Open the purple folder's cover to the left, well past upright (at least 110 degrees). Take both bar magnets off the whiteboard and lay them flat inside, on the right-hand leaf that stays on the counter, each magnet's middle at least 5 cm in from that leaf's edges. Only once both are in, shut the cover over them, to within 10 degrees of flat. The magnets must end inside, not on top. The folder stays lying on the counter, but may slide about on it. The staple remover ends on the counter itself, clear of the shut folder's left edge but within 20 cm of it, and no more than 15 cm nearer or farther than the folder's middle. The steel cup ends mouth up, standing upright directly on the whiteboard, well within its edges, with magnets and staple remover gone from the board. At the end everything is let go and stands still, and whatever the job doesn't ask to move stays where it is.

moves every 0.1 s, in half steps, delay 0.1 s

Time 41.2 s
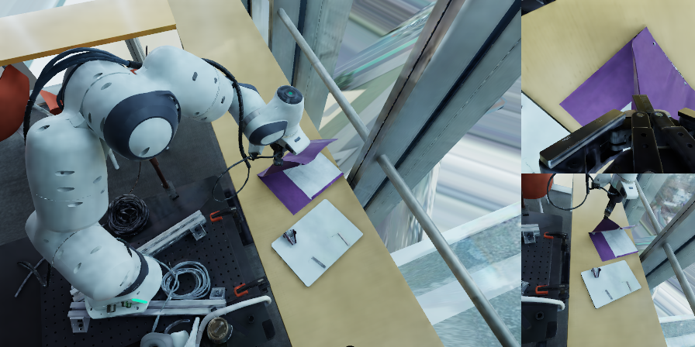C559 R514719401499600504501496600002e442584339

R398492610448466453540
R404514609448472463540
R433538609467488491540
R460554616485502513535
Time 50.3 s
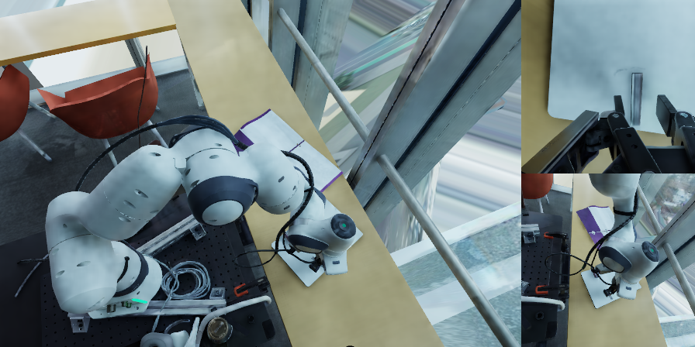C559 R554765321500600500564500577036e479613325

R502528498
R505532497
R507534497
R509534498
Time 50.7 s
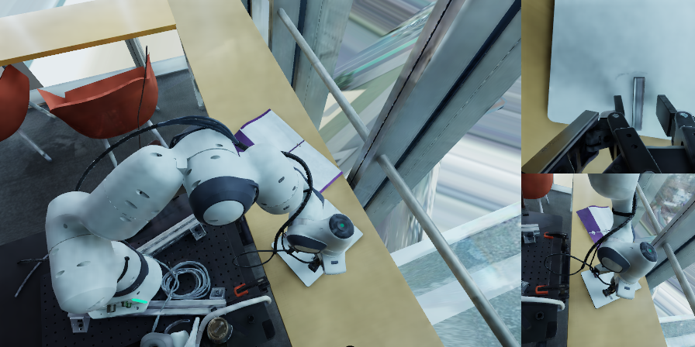C559 R553767321500600500563500577036e479614325

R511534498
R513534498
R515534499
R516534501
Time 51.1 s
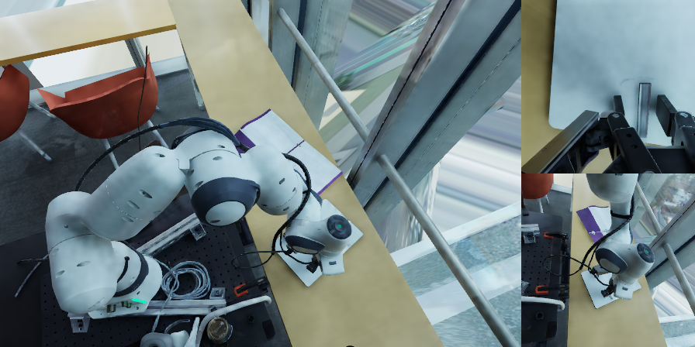C559 R552769321500600499563501578036e479615325

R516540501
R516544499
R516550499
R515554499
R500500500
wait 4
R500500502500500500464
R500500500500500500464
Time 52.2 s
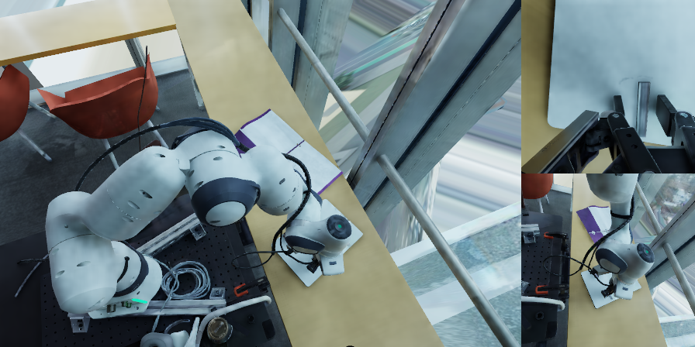C559 R553769321500600499563500578034e479615325

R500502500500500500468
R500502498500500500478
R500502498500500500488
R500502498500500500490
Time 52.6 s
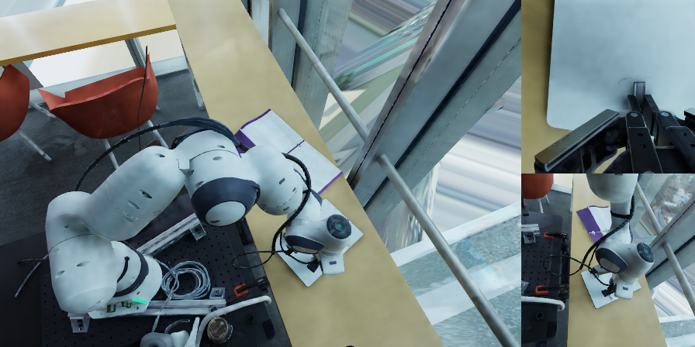C559 R553769321501600500563500578010e479615325

R500502498500500500490
R500502498500500500490
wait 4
R500486498
R500468498
R498436510
R498406520
R491398564
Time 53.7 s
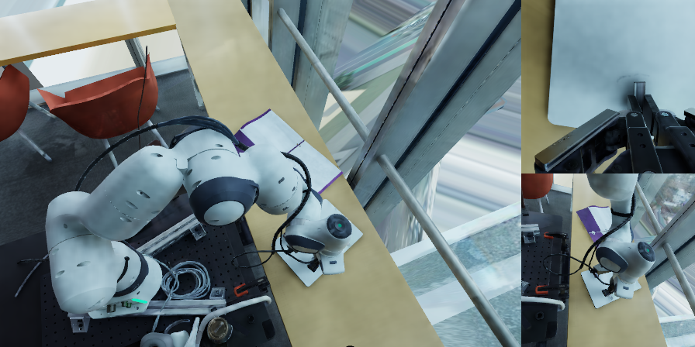C559 R553766322501600500563499578010e478613326

R479402604
R468430651497500505491
R460458680495500505491
R460480690493500505491
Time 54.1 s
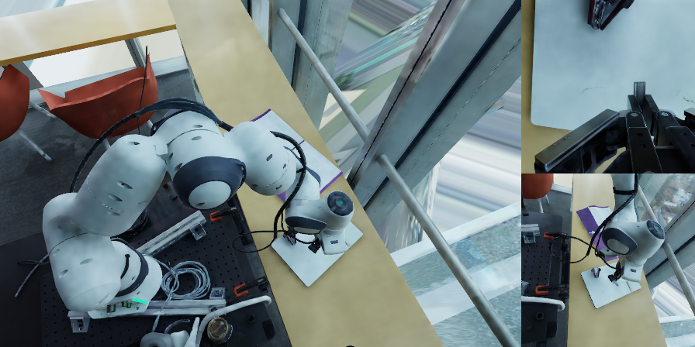C559 R552753342502600503562497578010e471605332

R467492691493502505491
R478496689493502505491
R491500688491502502491
R495504685491502502490
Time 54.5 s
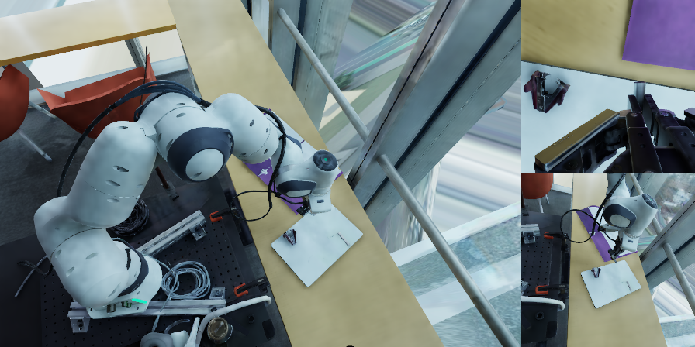C559 R544751373500600504562497578010e464606343

R499510687492502500491
R500526673492502500491
R502542660490500500491
R507570618490500500491
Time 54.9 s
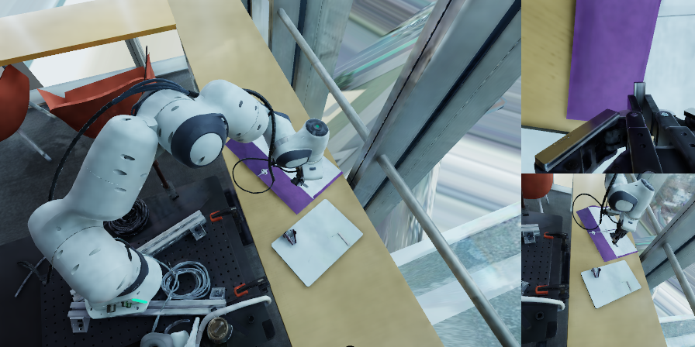C559 R541751397499600504563497578010e460613351

R513592586490500498491
R517594548490500498491
R517586526492500498491
R515562517492500498491
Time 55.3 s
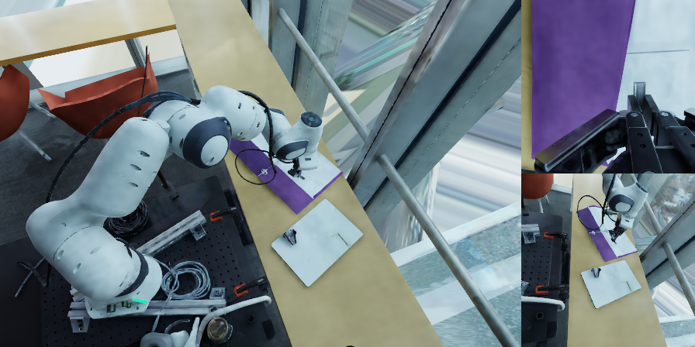C559 R540762409499600503563498578010e461625357

R513542515
R514522513
R512512513
R510506510
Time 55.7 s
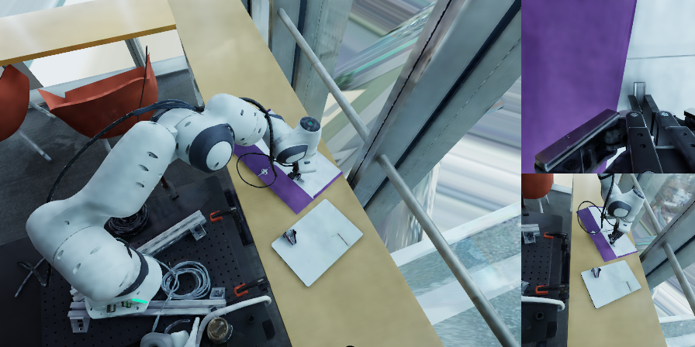C559 R541768410500600502563499578010e462632358

R509504508
R507504507496500501521
R505506507496500501521
R503506505496500501520
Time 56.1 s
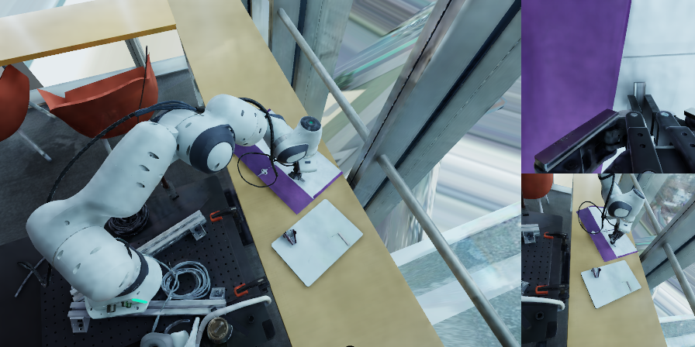C559 R542768410500600502563499578015e462632358

R502504502496500501510
hold
hold
hold
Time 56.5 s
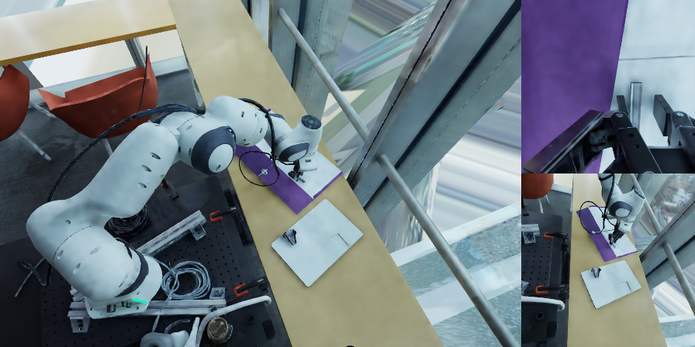C559 R542769411499600500563500578030e462634358

hold
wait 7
R499464496
R502430492
R513402468500504500506
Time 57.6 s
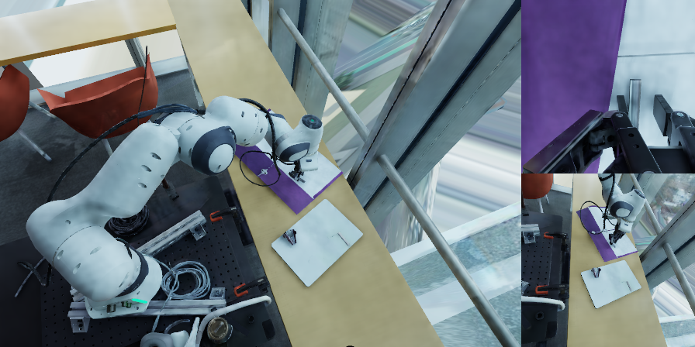C559 R543768411500600500563500578030e462633358

R520384443500508500506
R538404393500514502500
R549430357501518504500
R563462331501520504500
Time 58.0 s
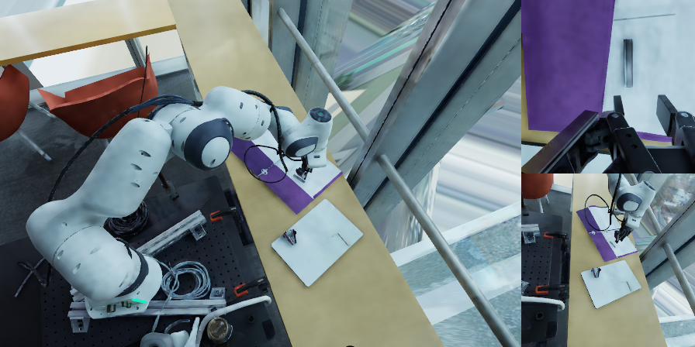C559 R550754403502600499567500574036e463625355

R569484318503520505500
R573492321505520503500
R575494330507520504500
R575496342508520502500
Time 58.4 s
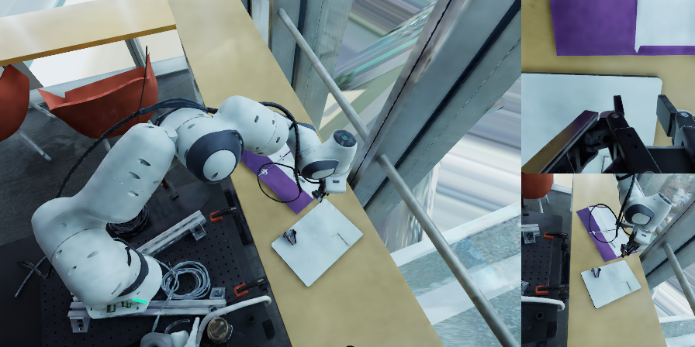C559 R563752375500600496575502566036e469620346

R575496350508520502500
R568516375508518502500
R563536399508514500500
R549562439508510500500
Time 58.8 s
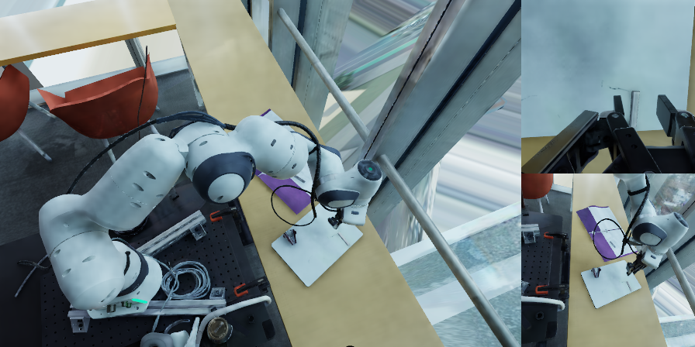C559 R575752347500600496583502556036e477622336

R535582468508504500500
R523576498508500500500
R517564516509498498500
R516540522509498498500
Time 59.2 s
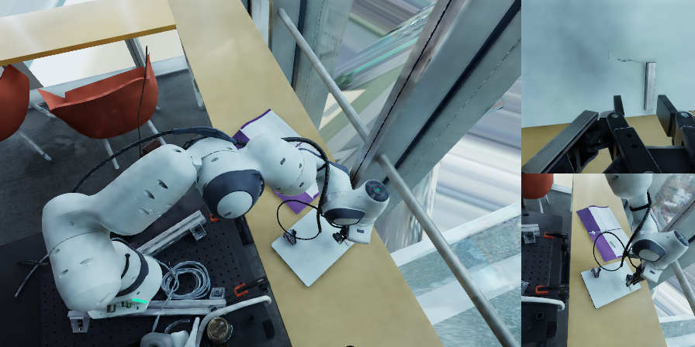C559 R577761340498600496584504554036e481628332

R518520522509500496500
R519510518511500496500
R517506516511500496500
R514506513511500496500
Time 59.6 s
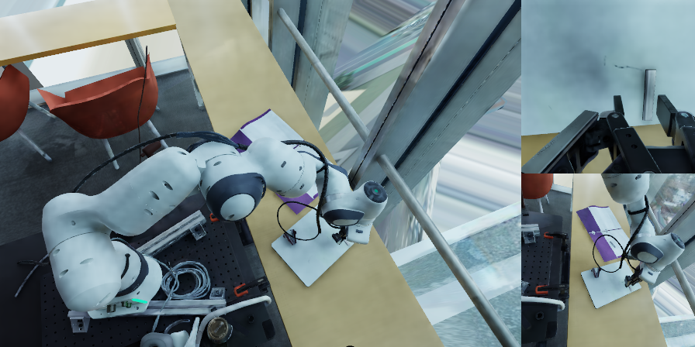C559 R578764341498600496584504554036e481632333

R512506513509500498500
R510506510507500497500
R509506506
R505504503
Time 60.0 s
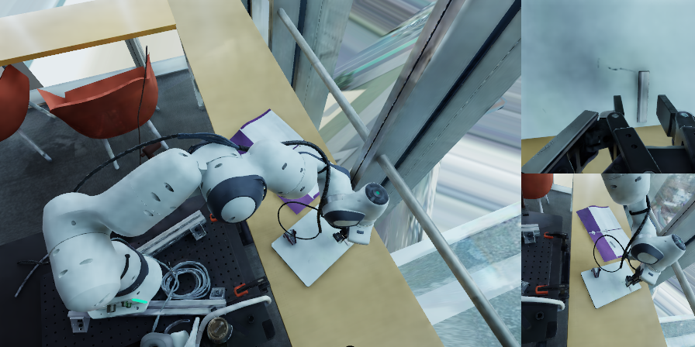C559 R579764342499600499584501554036e482632332

R502504502
R500500500
hold
hold
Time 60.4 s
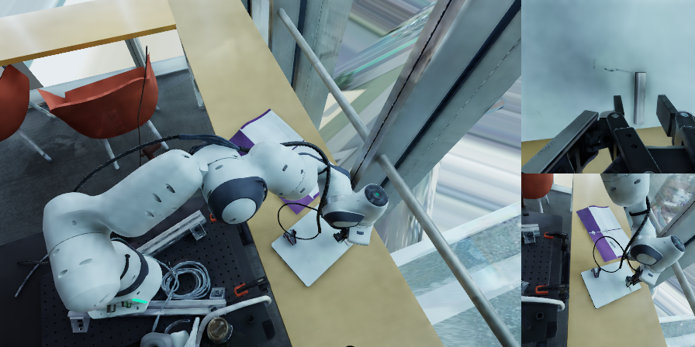C559 R580765343500600500584500554036e482633332

hold
R502504500500498500500
R504508503
R504510503500496500500
R504514501
R504518501
R502522498
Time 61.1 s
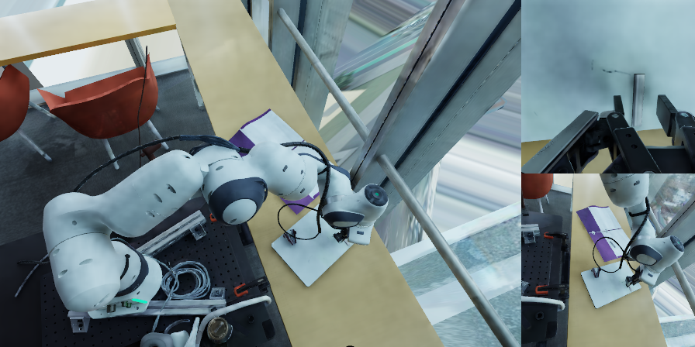C559 R580766343500600500583500556036e482634332

R502522498
R502522498
R504520501
R504520501
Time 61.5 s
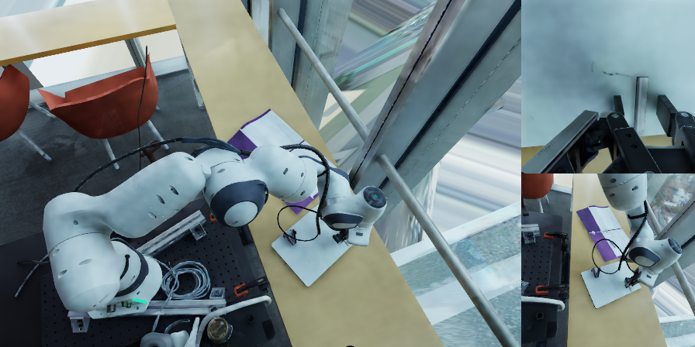C559 R580769343500600500583500556036e483636331

R504520501
R502524500
R500528498
R498534498
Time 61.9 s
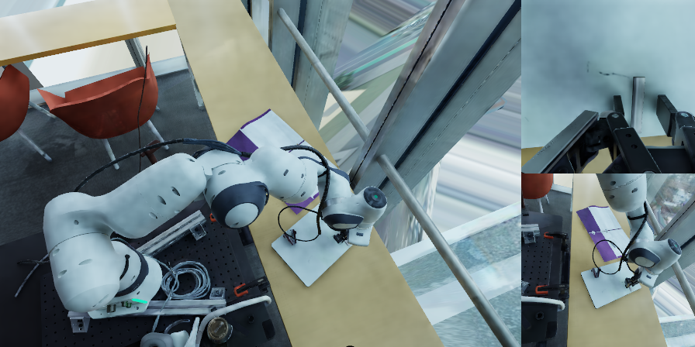C559 R581769343500600500583500556036e483638331

R495538497
R500500500
hold
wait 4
R496502497500500500463
